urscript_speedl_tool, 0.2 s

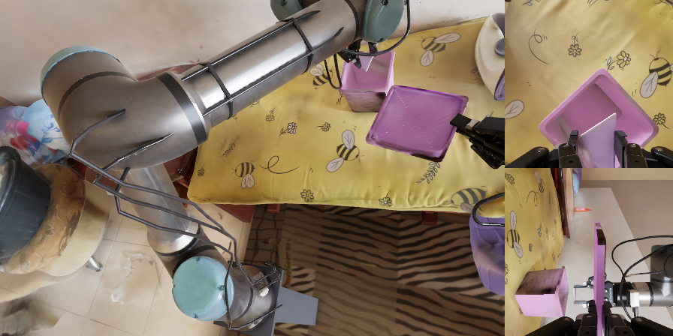R 128 578 333, -62 1 78, 0 -100 1, 9. L 1 626 601, 0 100 0, -88 0 -47, 42. Camera 729, -39 80 47, 90 44 0

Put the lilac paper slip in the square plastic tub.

speedl(in_tool([0.000, 0.000, 0.000, 0.00, 0.00, 0.00]), a=5) # right
rq_move(254) # right
speedl(in_tool([-0.001, 0.017, 0.080, -0.01, 0.00, 0.04]), a=5) # left
rq_move(134) # left
